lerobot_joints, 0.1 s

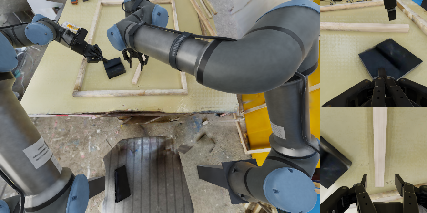R joints -49 -139 -61 -81 106 59, 593 45 47, -32 9 -94, -33 -94 3, 55. L joints -78 -137 -79 -83 46 124, 678 223 11, -19 -76 -63, -98 20 6, 0. Camera 116 -9 648, 37 -8 -93, -9 -99 5
{"right_j1.pos": -48.8, "right_j2.pos": -139.1, "right_j3.pos": -60.6, "right_j4.pos": -81.2, "right_j5.pos": 106.0, "right_j6.pos": 59.0, "right_grip.pos": 63, "left_j1.pos": -77.8, "left_j2.pos": -137.1, "left_j3.pos": -78.6, "left_j4.pos": -83.4, "left_j5.pos": 45.8, "left_j6.pos": 123.8, "left_grip.pos": 0}

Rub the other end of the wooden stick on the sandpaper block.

{"right_j1.pos": -46.6, "right_j2.pos": -135.3, "right_j3.pos": -65.2, "right_j4.pos": -75.6, "right_j5.pos": 99.0, "right_j6.pos": 62.3, "right_grip.pos": 63, "left_j1.pos": -77.8, "left_j2.pos": -137.1, "left_j3.pos": -78.6, "left_j4.pos": -83.4, "left_j5.pos": 45.8, "left_j6.pos": 123.8, "left_grip.pos": 0}
